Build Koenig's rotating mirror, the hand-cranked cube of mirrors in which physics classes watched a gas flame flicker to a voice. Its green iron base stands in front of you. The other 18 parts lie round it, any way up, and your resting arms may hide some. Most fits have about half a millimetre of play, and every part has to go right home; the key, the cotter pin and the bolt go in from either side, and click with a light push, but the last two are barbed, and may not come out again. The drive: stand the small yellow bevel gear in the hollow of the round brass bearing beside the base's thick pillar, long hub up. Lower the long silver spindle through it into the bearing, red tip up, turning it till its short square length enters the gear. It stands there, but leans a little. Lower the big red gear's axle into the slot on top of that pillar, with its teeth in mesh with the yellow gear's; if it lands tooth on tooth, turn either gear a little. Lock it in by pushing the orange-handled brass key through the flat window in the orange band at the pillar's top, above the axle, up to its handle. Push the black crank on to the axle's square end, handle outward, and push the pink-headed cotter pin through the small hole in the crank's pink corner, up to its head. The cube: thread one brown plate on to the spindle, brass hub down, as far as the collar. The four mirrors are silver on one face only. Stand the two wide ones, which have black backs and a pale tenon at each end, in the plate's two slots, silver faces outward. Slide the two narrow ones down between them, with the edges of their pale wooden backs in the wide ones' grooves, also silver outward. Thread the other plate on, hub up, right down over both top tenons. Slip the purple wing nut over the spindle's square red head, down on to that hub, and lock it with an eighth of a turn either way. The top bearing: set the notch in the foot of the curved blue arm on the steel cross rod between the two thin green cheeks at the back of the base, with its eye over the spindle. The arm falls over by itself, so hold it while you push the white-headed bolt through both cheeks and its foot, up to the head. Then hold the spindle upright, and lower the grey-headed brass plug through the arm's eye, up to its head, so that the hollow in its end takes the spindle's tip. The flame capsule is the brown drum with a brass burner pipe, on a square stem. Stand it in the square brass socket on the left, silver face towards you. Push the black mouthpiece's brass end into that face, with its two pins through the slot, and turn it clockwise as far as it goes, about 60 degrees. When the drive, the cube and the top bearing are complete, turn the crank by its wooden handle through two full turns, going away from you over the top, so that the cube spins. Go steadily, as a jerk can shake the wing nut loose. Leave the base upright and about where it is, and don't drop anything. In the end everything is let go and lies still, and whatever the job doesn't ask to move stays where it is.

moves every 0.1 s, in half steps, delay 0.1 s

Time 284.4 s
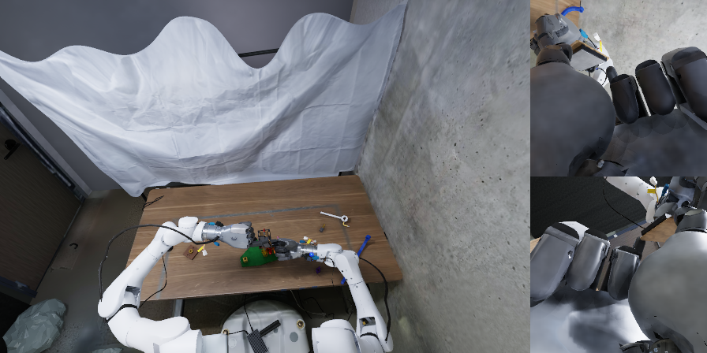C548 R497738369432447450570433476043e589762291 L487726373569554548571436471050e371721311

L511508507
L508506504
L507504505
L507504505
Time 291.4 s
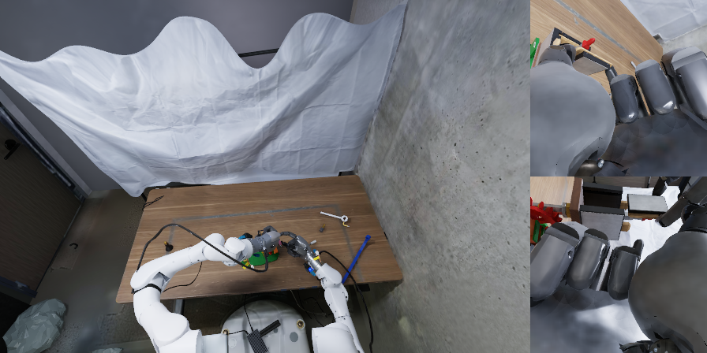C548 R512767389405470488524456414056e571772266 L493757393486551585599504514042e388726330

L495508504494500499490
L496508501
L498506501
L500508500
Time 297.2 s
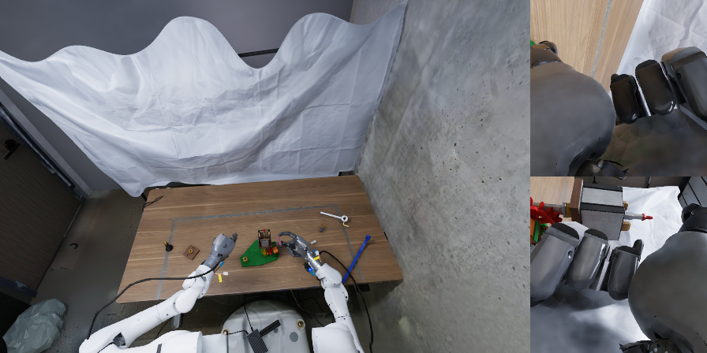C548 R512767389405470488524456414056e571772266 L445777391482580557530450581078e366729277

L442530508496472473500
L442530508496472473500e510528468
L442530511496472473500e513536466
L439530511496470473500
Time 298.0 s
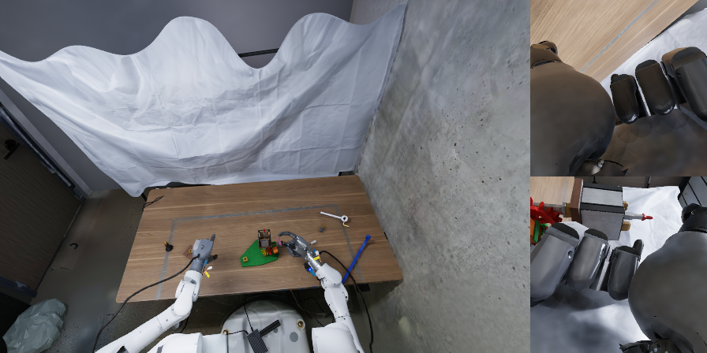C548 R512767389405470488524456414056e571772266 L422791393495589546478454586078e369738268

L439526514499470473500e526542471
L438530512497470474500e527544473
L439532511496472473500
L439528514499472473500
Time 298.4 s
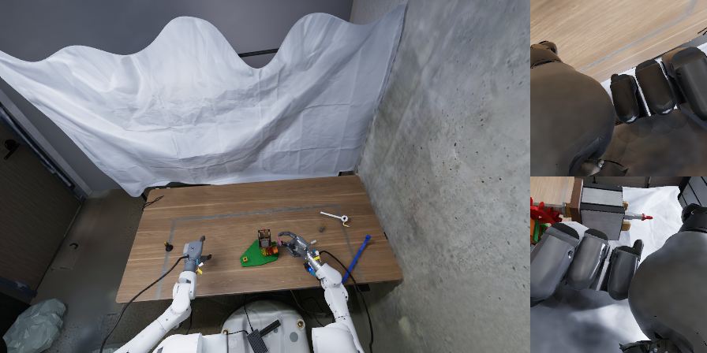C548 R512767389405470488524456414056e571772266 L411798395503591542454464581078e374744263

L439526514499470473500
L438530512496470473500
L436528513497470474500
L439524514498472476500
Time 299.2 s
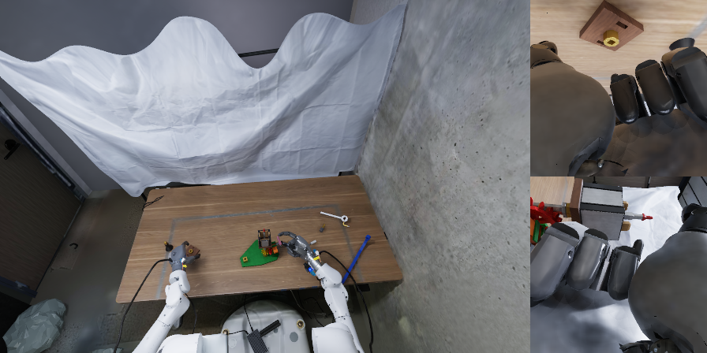C548 R512767389405470488524456414056e571772266 L392811397519589541421489560078e383756261

L474506509501488489500
L476504509501490492500
L479500509499492493500
L486498509501494494500
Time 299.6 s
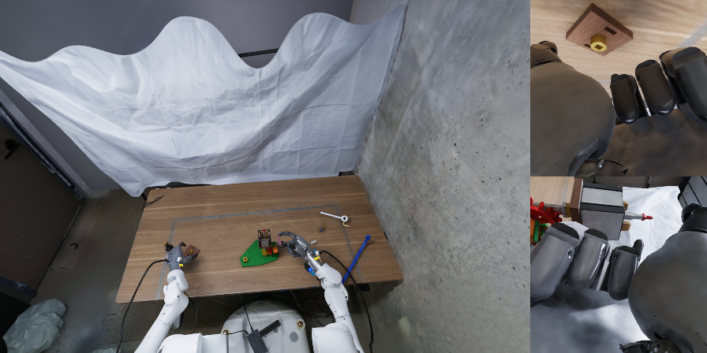C548 R512767389405470488524456414056e571772266 L387813398522588541417495555078e385758261

L486498509501494494500
L485500507502492493500
L484500508502492493500
L488498507502494496500
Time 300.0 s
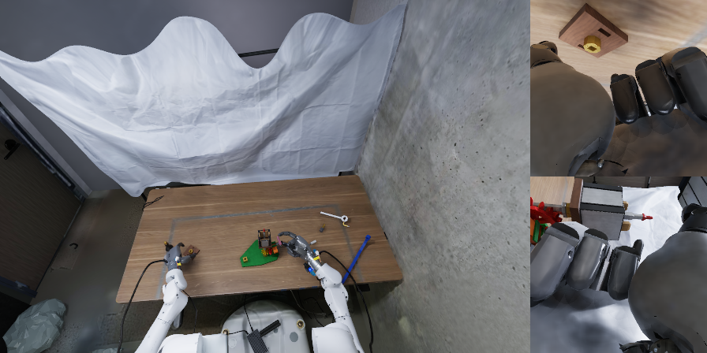C548 R512767389405470488524456414056e571772266 L385815398524588542414499552078e386759262

L494494508
L497492505
L497494505
L497494505
L498494504
L498494504
L498494504
L498494504
L498494504
L498494504
L498496504
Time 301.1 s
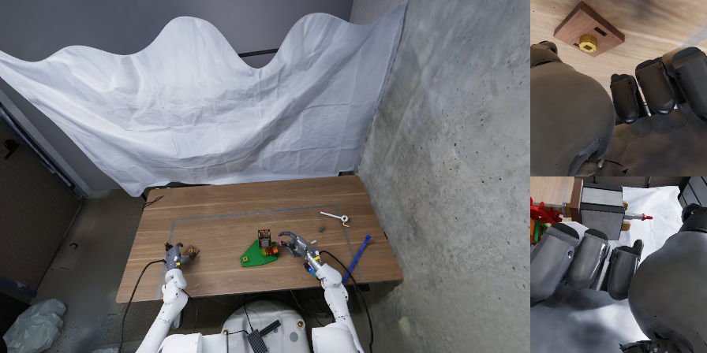C548 R512767389405470488524456414056e571772266 L384815399524587542413499550078e387759262

hold
hold
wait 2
L500508500
L502516499
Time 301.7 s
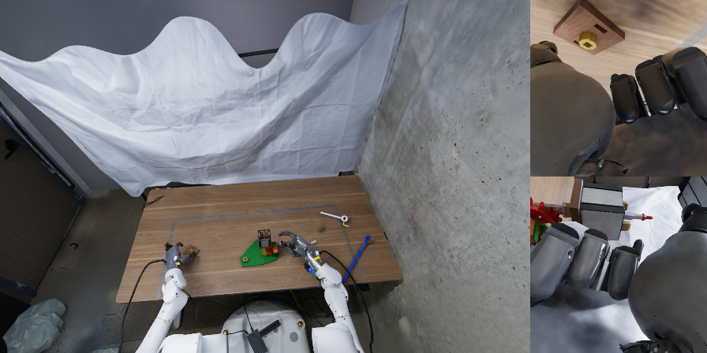C548 R512767389405470488524456414056e571772266 L384814399524587543413499550078e387759263

L506530501
L508538501
L507532499
L507526502
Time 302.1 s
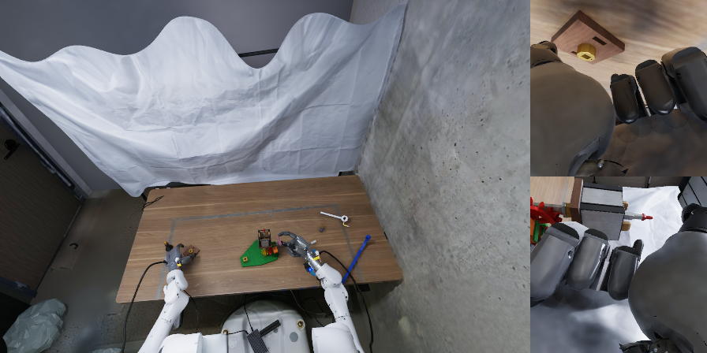C548 R512767389405470488524456414056e571772266 L384819399524587543413499550078e388761263

L507520505
L507518505502502499500
L505514503
L504516502499500498494
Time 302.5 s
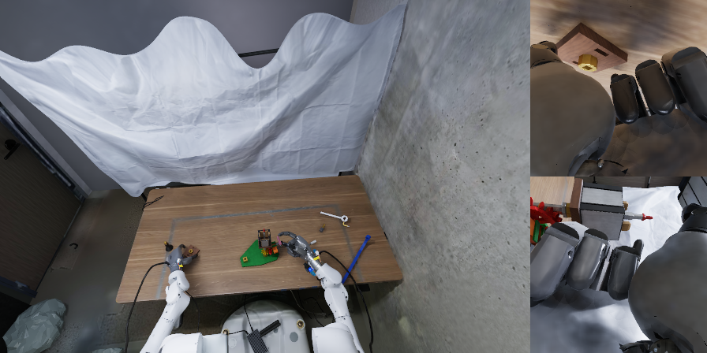C548 R512767389405470488524456414056e571772266 L385823400524587544413499550078e389762264

L507516505499500498494
L507512505
L505510503
L505508503
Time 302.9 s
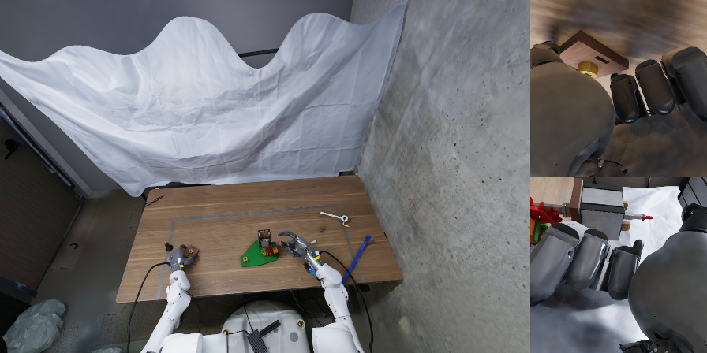C548 R512767389405470488524456414056e571772266 L385825401525587543413500550074e390763265

L506506501500502500460
L504502499498502501460
L503504497498500501460
L503504497498500501460
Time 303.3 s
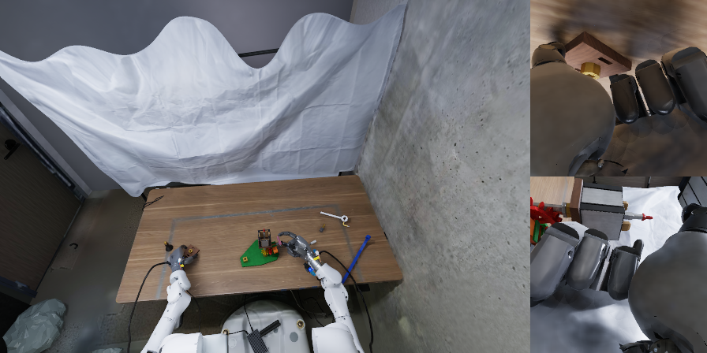C548 R512767389405470488524456414056e571772266 L385825402525587544413500550063e390763266

L503504497500500500460
L503504497
L503504497
L503504497
L503504497
L503504497
L502504496
L502504496
L502504496
L500504497
L500504497
L502504499
L502504499
L500504497
L500504497
L502504499
L502504499
L500504497
L500504497
L502504499
L502504499
L500504497
L500504497
L502504499
L502504499
L500504497
L500496497
L502488499
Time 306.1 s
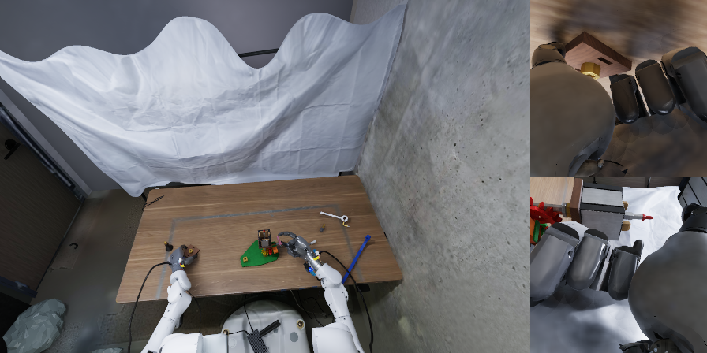C548 R512767389405470488524456414056e571772266 L386825402525586544413499550063e391763265

L507466499499502498490
L511442501502504499490
L532422505503510497490
L552418504503514495490
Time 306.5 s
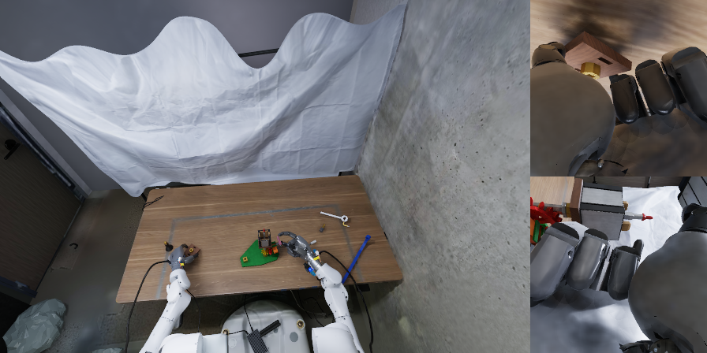C548 R512767389405470488524456414056e571772266 L389819401527587542415501552063e389761264

L573416505504518492490
L581418504504520492490
L583418504503522495490
L582418503503522495490
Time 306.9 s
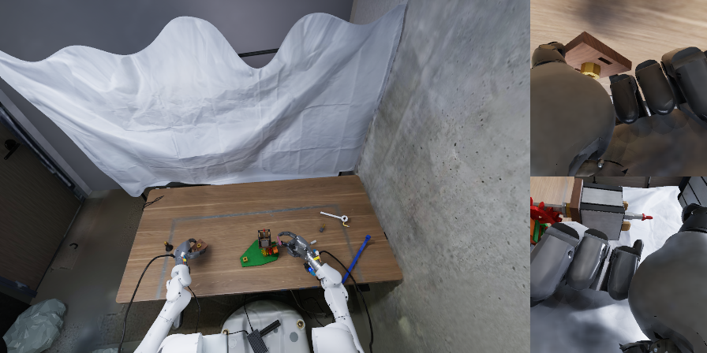C548 R512767389405470488524456414056e571772266 L404805401537585538422506563063e385758264

L582416506503522495490
L583414507505522496490
L584414509506522498490e493494529
L589416505505524496490e495496535
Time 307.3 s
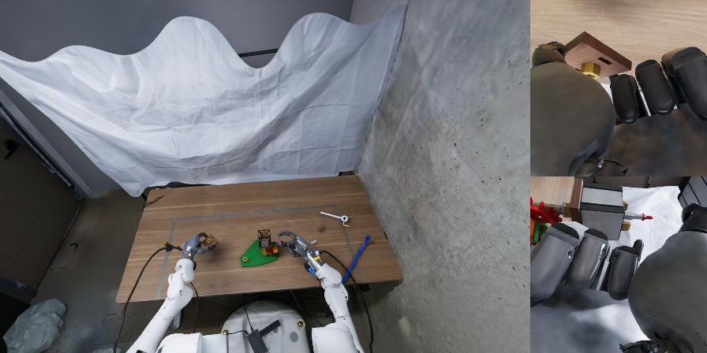C548 R512767389405470488524456414056e571772266 L420791400546583532433508574063e382756267

L589416505504524499490
L588416506504522499490
L590418506504524502490
L592420508504524502490
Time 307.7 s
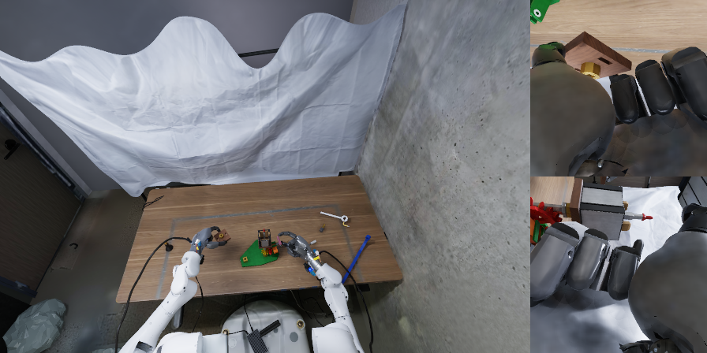C548 R512767389405470488524456414056e571772266 L438778400552582525446509584063e381754276

L593420507505524503490
L595422506505524503490
L585432506505522503490
L572442506504518505490
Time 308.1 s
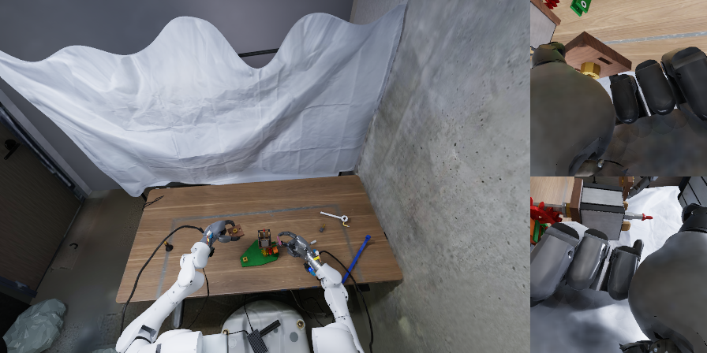C548 R512767389405470488524456414056e571772266 L456765400554583516460508591063e380752290

L566450505504516505490
L569450506504518505490
L571454504504518505490
L566456505503516507490
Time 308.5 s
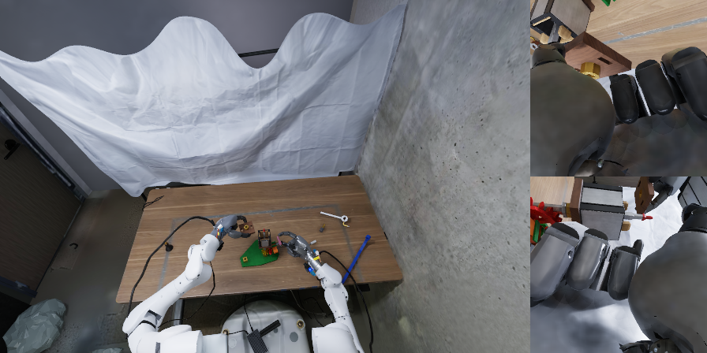C548 R512767389405470488524456414056e571772266 L470757400553584510471507596063e383749303

L563464505503514507490
L556472506504512505490e530490553
L547480503501510504490e527496540
L538484503501510504490
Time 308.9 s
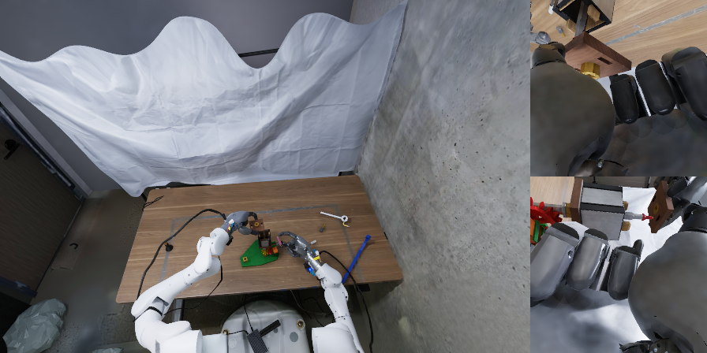C548 R512767389405470488524456414056e571772266 L482752400550586506480505598063e387746314

L525484505503506503490
L517494505503504503490
L515500503
L515502503501504502490
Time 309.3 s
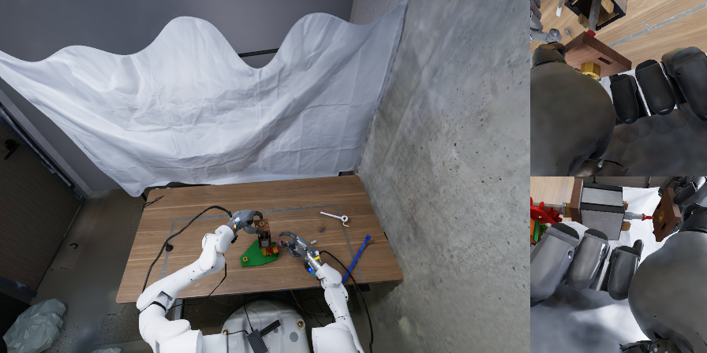C548 R512767389405470488524456414056e571772266 L487752400549587503485505599063e390745318

L514500504
L511500504501502502490
L507502502
L500506503
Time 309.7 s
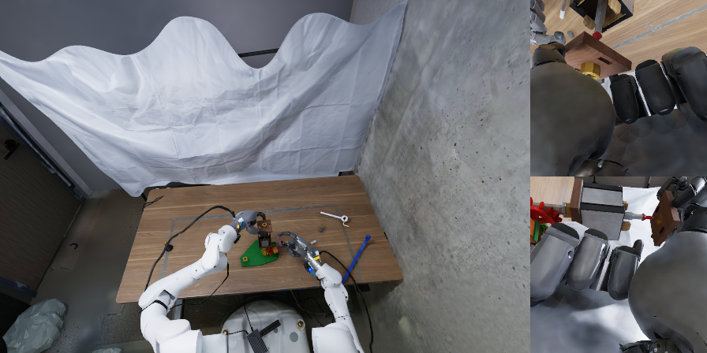C548 R512767389405470488524456414056e571772266 L490753400548588502487505599063e392745319

L498502504
hold
L498498504
L497498503
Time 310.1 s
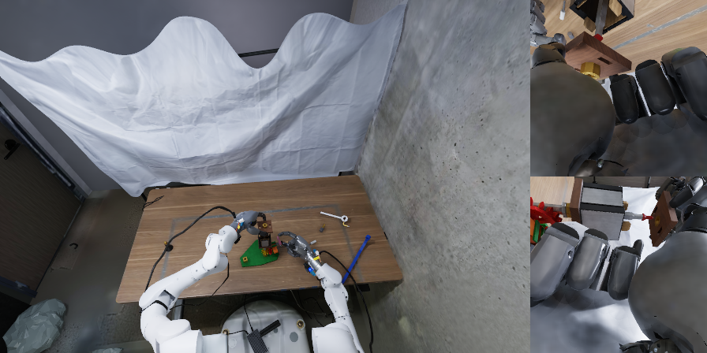C548 R512767389405470488524456414056e571772266 L490754400548588502487505599063e392746319

L497496503
L497496503
L498494504
L498494504
L497496503
L498494504
L498494504
L498494504
L498494504
L498494504
L497496503
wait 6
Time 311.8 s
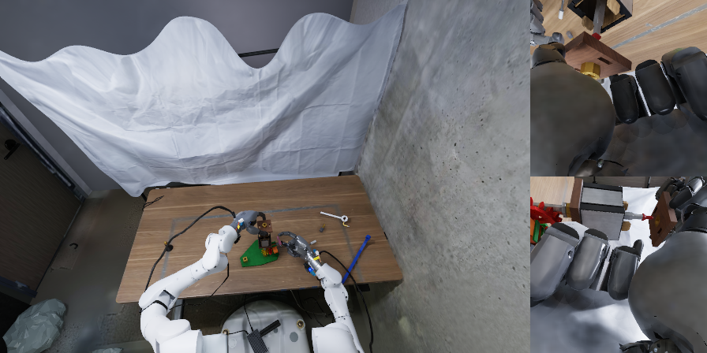C548 R512767389405470488524456414056e571772266 L490754401548588503486504599063e391746319

hold
L499504498502504499490
L497506497503506497490
L495514497500506497490
L495516497500506497490
L494516499
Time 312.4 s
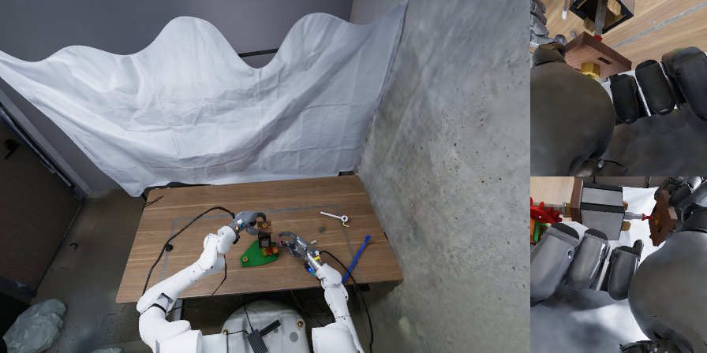C548 R512767389405470488524456414056e571772266 L490755400549587502491502600063e390747316

L496514501
L497512500
L499512498
L500514500
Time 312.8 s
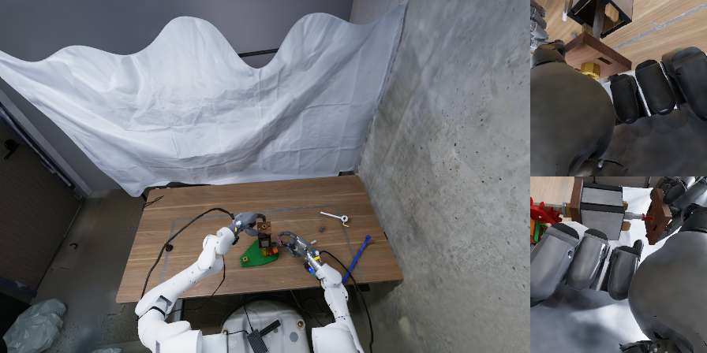C548 R512767389405470488524456414056e571772266 L489756400550587502492502600063e389748313

L500516500
L499514498
L500516497
L502518499
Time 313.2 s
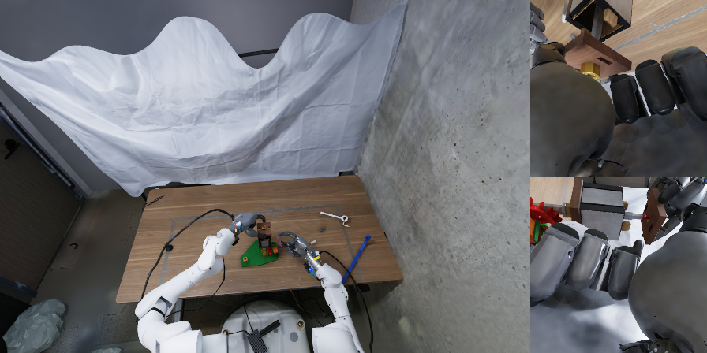C548 R512767389405470488524456414056e571772266 L489758400550587502492502600063e389749312

L500518497
L500518497
L499518498
L499516498
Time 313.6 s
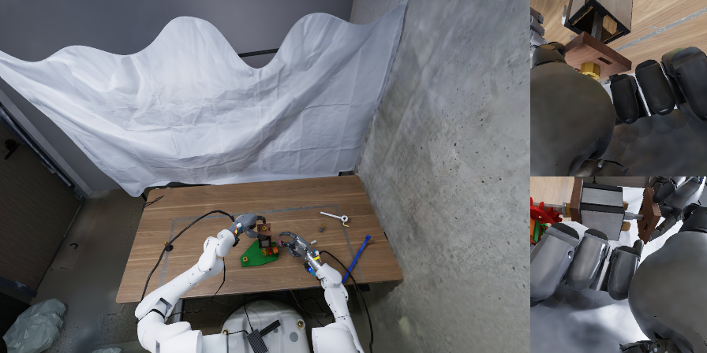C548 R512767389405470488524456414056e571772266 L489761400550587502492502600063e389750311

L499518498
L502520499
L502518499
L500518497
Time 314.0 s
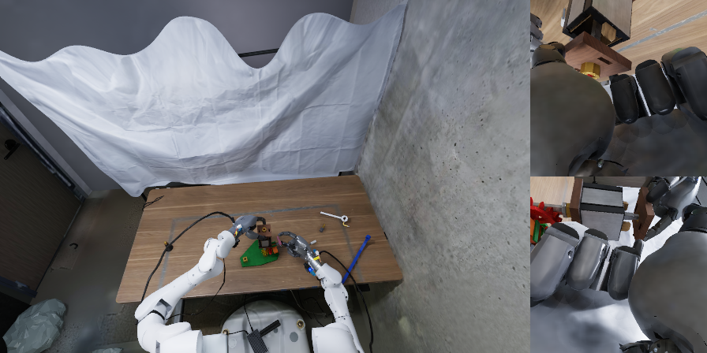C548 R512767389405470488524456414056e571772266 L489763400550587502492502600063e389750310

L499518498
L499518498
L500518497
L500518497
